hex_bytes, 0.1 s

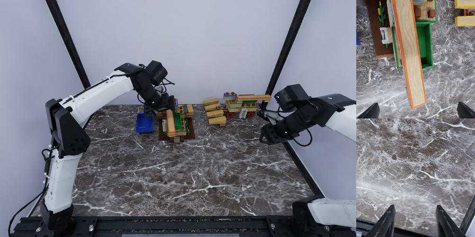R 330 462 419, -11 91 39, 96 0 28, 43. L -62 440 551, 34 89 28, 93 -35 -2, 87. Camera 660, -1 65 76, 100 1 0

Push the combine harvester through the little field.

8008008008008008008AA804801812800800800148
